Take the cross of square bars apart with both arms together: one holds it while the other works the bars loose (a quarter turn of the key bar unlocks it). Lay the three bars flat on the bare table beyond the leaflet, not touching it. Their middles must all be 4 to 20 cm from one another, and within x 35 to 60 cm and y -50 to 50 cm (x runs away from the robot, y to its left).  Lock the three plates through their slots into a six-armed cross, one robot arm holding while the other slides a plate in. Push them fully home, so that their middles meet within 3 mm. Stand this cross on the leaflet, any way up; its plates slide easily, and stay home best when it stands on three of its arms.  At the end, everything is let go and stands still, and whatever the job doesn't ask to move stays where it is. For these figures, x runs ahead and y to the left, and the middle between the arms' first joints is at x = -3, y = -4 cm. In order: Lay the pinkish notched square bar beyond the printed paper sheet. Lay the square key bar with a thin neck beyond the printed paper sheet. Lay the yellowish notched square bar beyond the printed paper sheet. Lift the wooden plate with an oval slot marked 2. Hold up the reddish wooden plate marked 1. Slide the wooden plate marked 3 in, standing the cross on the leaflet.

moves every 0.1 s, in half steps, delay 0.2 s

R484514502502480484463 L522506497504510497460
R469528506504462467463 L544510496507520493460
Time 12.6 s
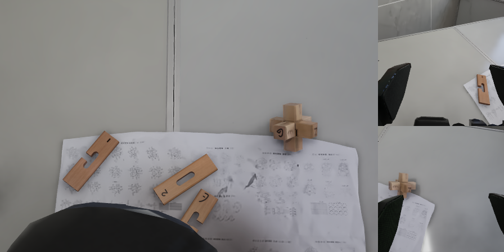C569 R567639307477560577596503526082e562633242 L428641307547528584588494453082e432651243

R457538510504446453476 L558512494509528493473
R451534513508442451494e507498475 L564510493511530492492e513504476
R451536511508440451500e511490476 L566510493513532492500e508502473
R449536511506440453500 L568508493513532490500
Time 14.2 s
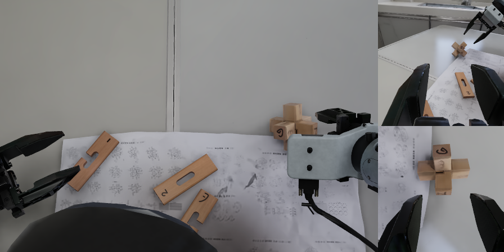C569 R541669315473582550499447585045e561633245 L465651303590503544544496410042e438654238

R501494506 L502494500
R501494506 L502494500
R501494506 L500494500
R501496504 L500496500
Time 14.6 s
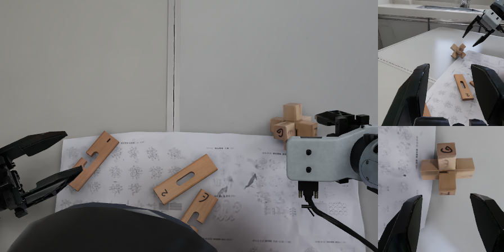C569 R541669315473582550498448585045e561633245 L465650303590501544544496410042e438654238

R500496502
hold
hold
hold
hold
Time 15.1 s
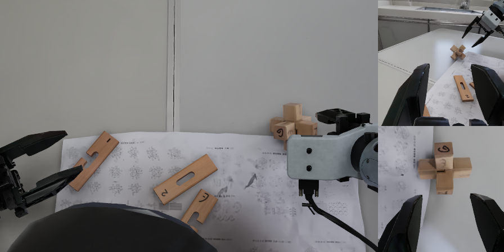C569 R541669315473582551498447585045e561633245 L465650303590500544544496410042e438654238

hold
R497514506502496502500
R494526515502494502500
R494536517
R492536513
R491532511
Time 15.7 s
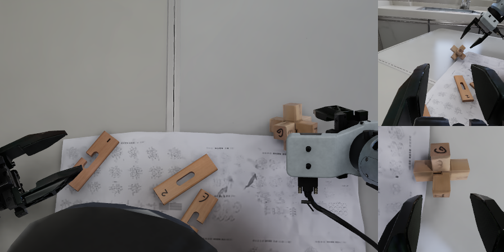C569 R540671317471581552497445584045e560634246 L465650303590500544544496410042e438654238

R491530511
R495522507
R498514500
R498508498
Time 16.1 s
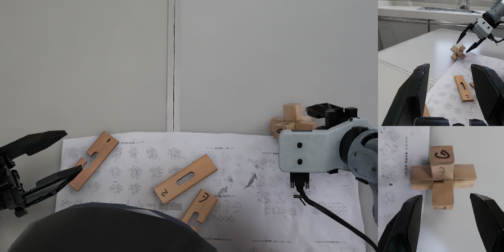C569 R539675320471581552496445584045e559635249 L465650303590500544544496410042e438654238

R498504498
R498504498
R498504498
hold
hold
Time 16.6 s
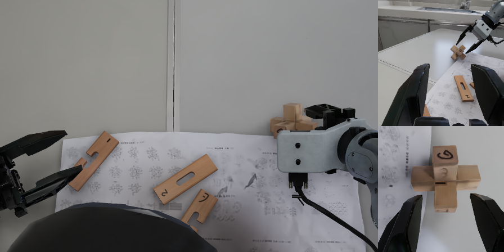C569 R539676320471581551496446584045e558635249 L465650303590500544544496410042e438654238

hold
hold
R500500500500500500460
R500500500500500500460
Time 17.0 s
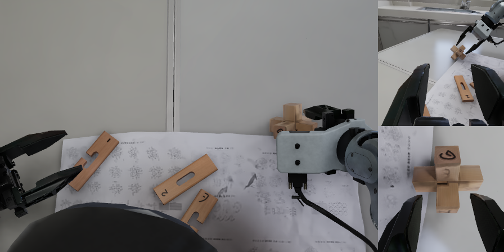C569 R539676320471581551496446584045e558635249 L465650303590500544544496410042e438654238

R500500500500500500469
R500500500500500500482
R500500500500500500482
R500500500500500500482
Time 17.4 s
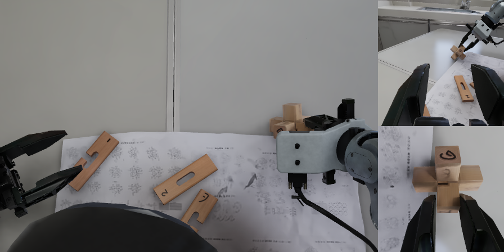C569 R539676320471581551496446584019e558635249 L465650303590500544544496410042e438654238

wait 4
R493468495497498506490 L518504498504508497500
R487436490496496513490 L536508495505516495500
R469426480490492530490 L548514494507522495500
R456436472483490541490 L549518491505524495500e492498515
R449452464478488549490 L551520491505524495500e488496518
R448456461478488549490 L553516491505526493500
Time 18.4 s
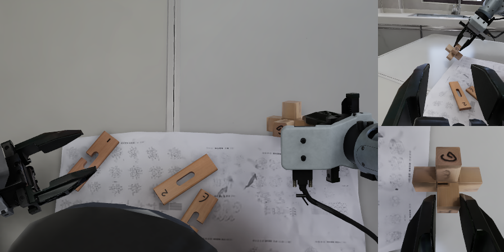C569 R536669317463581545498450587019e560634249 L471650303593495536536499407042e440655240

R448456461479488551490 L554514493507524491500
R450460458477488552490 L551514491507524493500
R450462458477488552490 L551520489507524495500e500498530
R452462458477488552490e505496493 L551520489508526497500e496496533
